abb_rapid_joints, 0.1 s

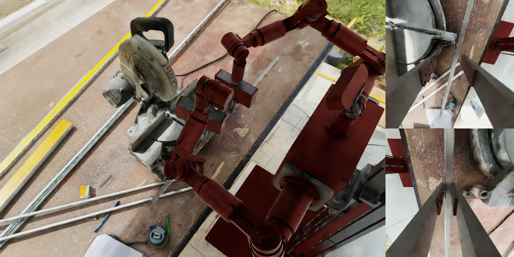R joints 22 104 -15 -54 120 87 -25, 365 -58 139, -1 1 -100, 100 -2 -1, 12. L joints -162 -100 140 -94 -66 129 -8, 386 141 191, 6 -5 -100, -98 -19 -4, 44. Camera 58 627 1139, 32 -43 -84, -80 -59 0
T_ROB_R: MoveAbsJ [22.0,104.4,-15.2,-53.9,119.7,86.6,-24.5], vmax, fine, tool0;
T_ROB_R: g_MoveTo 12.0;
T_ROB_L: MoveAbsJ [-162.3,-100.0,140.0,-93.6,-65.9,128.8,-8.0], vmax, fine, tool0;
T_ROB_L: g_MoveTo 43.9;

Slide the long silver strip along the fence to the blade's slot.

T_ROB_R: MoveAbsJ [20.7,108.8,-14.9,-46.8,119.3,88.5,-26.7], vmax, fine, tool0;
T_ROB_R: g_MoveTo 0.0;
T_ROB_L: MoveAbsJ [-163.3,-106.5,142.5,-85.6,-64.6,127.1,-0.6], vmax, fine, tool0;
T_ROB_L: g_MoveTo 42.4;
